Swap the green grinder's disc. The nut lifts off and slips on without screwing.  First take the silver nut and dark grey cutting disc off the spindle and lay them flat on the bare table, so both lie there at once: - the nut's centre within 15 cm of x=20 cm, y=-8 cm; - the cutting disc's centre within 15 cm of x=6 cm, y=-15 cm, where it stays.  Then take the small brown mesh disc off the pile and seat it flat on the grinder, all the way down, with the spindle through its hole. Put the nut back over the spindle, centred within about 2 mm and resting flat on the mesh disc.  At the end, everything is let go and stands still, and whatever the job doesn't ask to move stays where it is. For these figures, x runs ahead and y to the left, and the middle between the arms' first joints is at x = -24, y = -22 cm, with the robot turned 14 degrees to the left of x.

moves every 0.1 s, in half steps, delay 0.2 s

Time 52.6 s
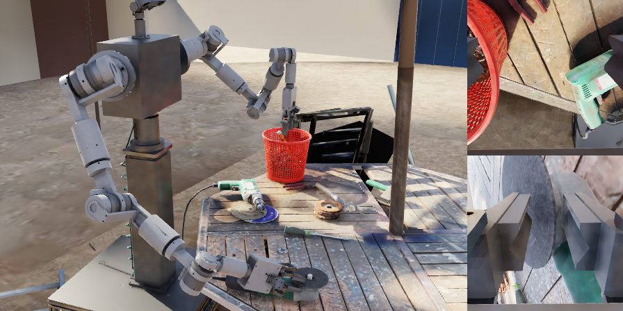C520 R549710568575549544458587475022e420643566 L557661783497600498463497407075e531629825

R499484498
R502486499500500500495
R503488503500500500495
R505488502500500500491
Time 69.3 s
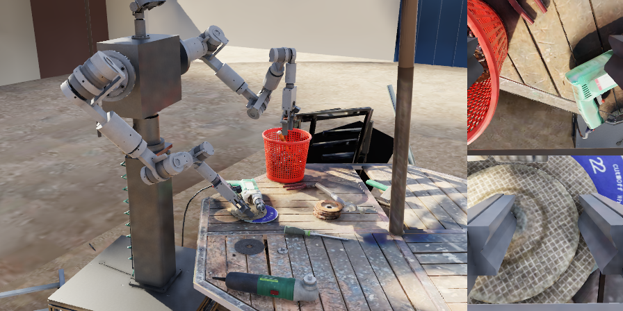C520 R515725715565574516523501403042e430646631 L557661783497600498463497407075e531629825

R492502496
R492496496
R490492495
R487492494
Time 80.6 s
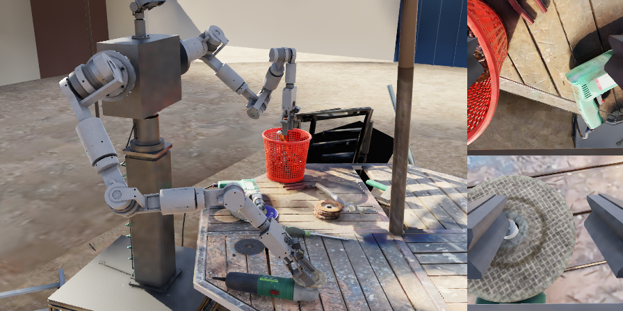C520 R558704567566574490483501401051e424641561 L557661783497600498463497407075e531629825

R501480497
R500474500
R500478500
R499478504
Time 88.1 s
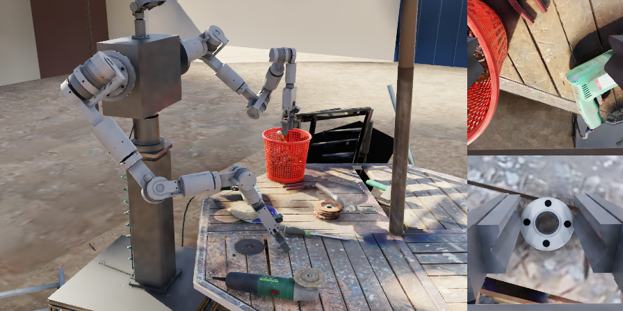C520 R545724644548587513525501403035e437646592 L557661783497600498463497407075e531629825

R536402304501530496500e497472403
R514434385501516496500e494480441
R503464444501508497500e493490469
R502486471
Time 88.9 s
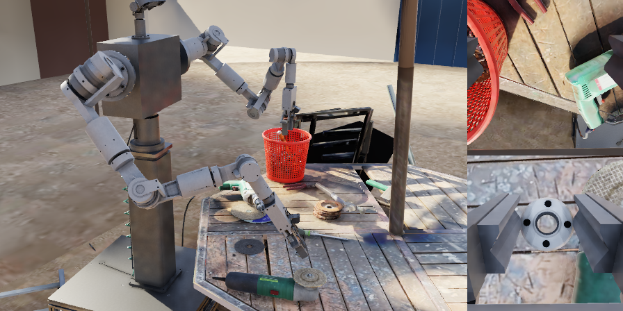C520 R555699595553585500498502400035e437639570 L557661783497600498463497407075e531629825

R527500373502520493500e491484458
R527498350500522494500e489482453
R513496419499512498500e496490476
R503498484
hold
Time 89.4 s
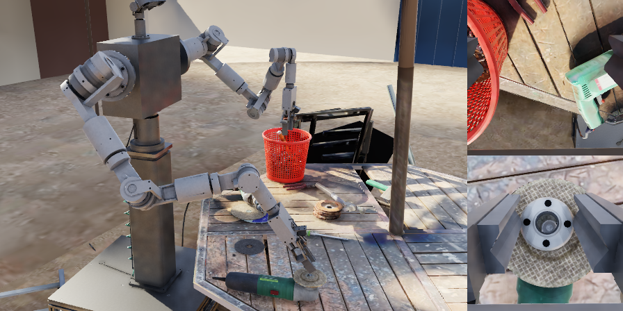C520 R558699574556583494486503401035e435637564 L557661783497600498463497407075e531629825

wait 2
R501504502
R501508502
R501508502
R500508500
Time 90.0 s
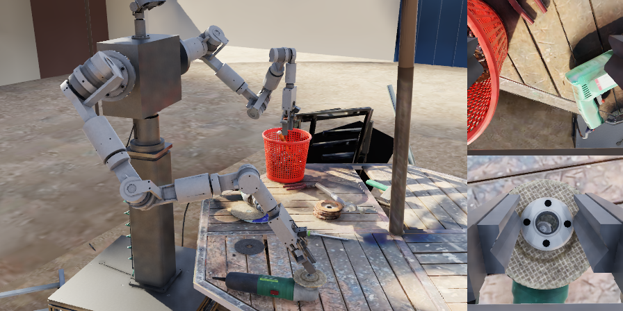C520 R558700574556583494486503401035e435637564 L557661783497600498463497407075e531629825

R498508501
R498506501
R500506500
R501504502
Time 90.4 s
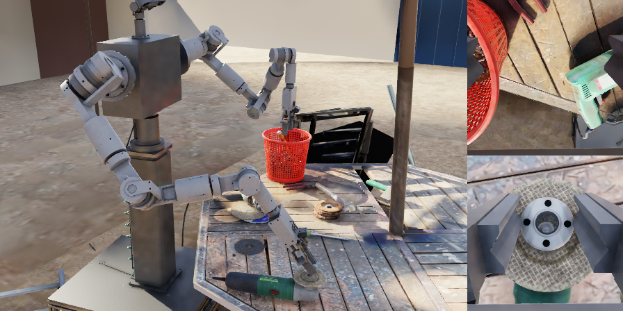C520 R559701574556583495486503401035e435637564 L557661783497600498463497407075e531629825

R501504502
R500504500499500503500
R500504500
R500504500501502502500
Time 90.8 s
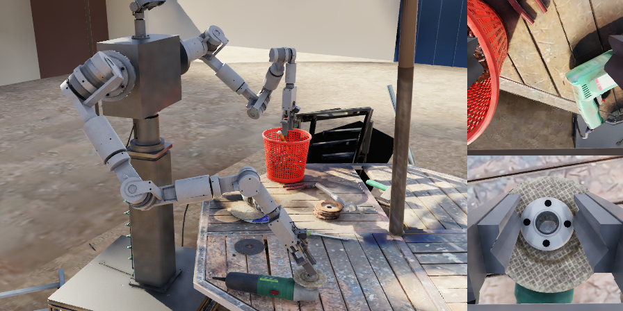C520 R559702574556583495486503401035e435637565 L557661783497600498463497407075e531629825

R500504500
R502504499499500503500
R502504499
R500504500
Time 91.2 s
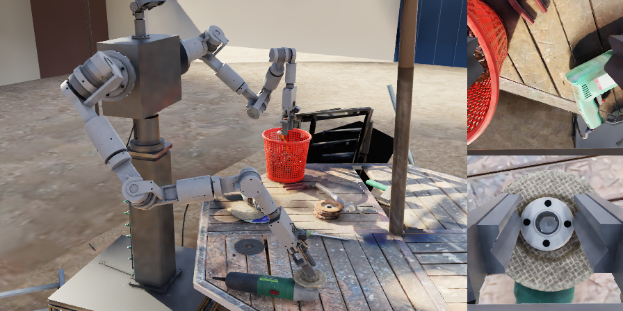C520 R559703575554584494485503401035e436637565 L557661783497600498463497407075e531629825

R500504500501502502500
R500504500
hold
hold
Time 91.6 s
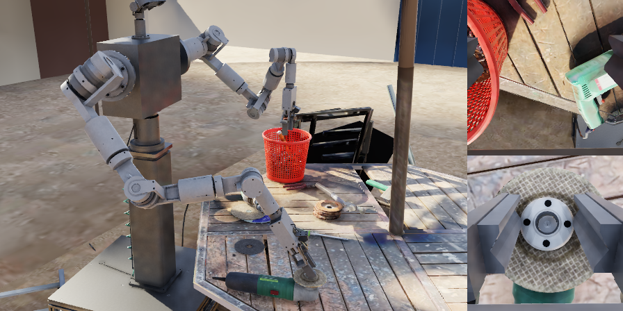C520 R559704575553585494485503401035e437637566 L557661783497600498463497407075e531629825

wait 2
R499502498
R501504497499500503500
R502506499
R503504501
R502504499
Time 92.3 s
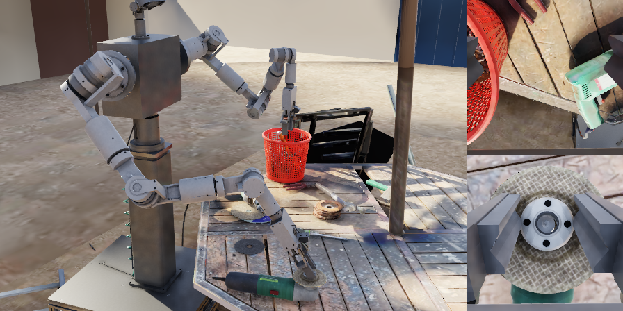C520 R559705574552585494484502401035e438636566 L557661783497600498463497407075e531629825

R499504498499502503500
R499504498
R500504500
R500504500
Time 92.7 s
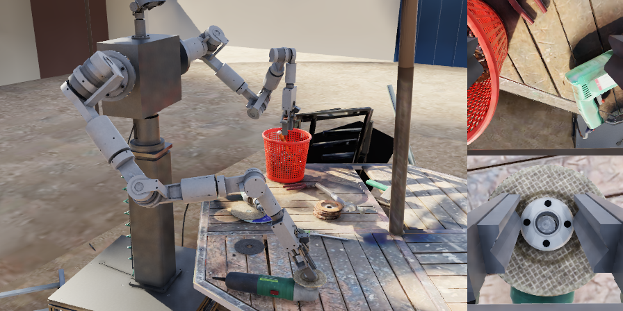C520 R559706574551586493484502401035e439636567 L557661783497600498463497407075e531629825

R500504500501500502500
hold
R500502500
R500504500499502503500
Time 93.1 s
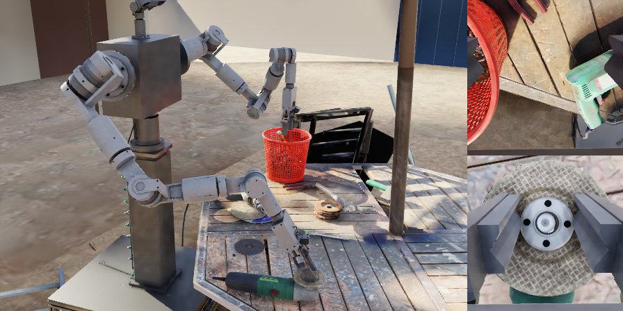C520 R559707574550586493483502401035e440636567 L557661783497600498463497407075e531629825

hold
hold
hold
hold
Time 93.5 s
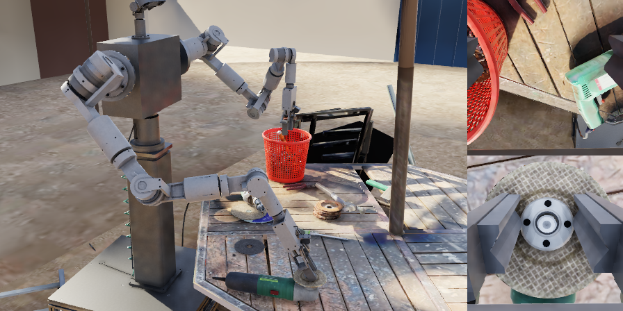C520 R559707574549587492483501402035e441636568 L557661783497600498463497407075e531629825

R500500500500500500515
R500500500500500500515
R500500500500500500512
hold
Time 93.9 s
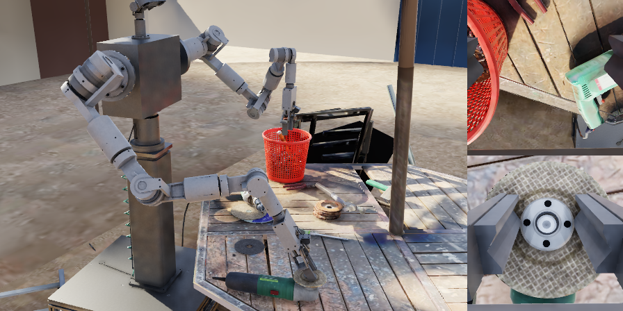C520 R559707574549587492483501402042e441636568 L557661783497600498463497407075e531629825

hold
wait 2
R502492499
R501486497
R501484497
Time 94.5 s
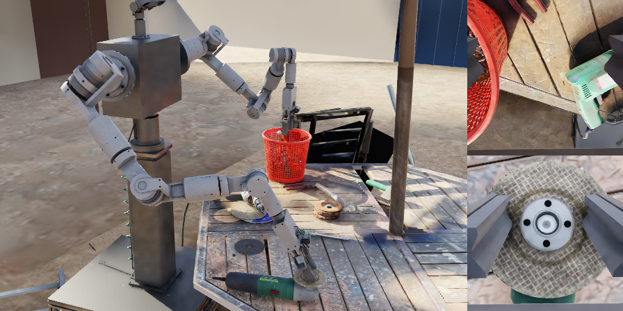C520 R559707574549587492482501402049e441636568 L557661783497600498463497407075e531629825

R502484495
R499478498500500500525
R494472500500500500525
R492472501499500498519
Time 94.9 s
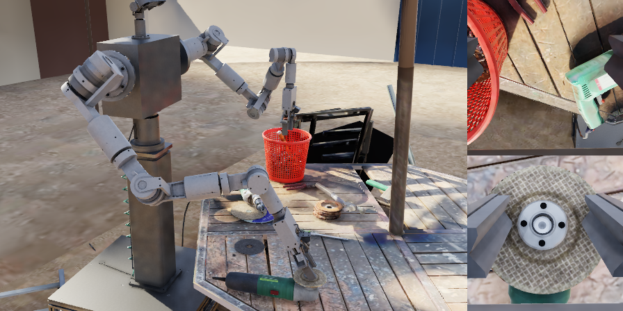C520 R559704573549587491483500402052e441635567 L557661783497600498463497407075e531629825

R494474500
R494474500
R494472500
R493474498
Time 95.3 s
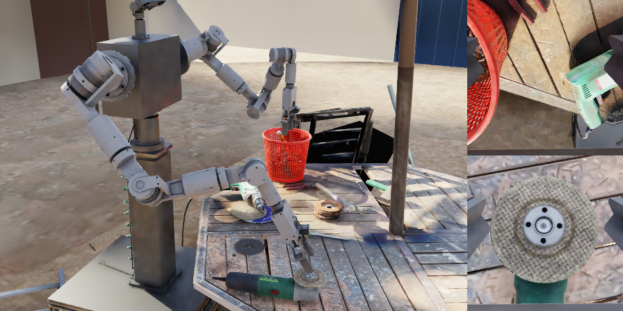C520 R558698574550586491483500402074e441634566 L557661783497600498463497407075e531629825

R492474501
R496486501
hold
hold
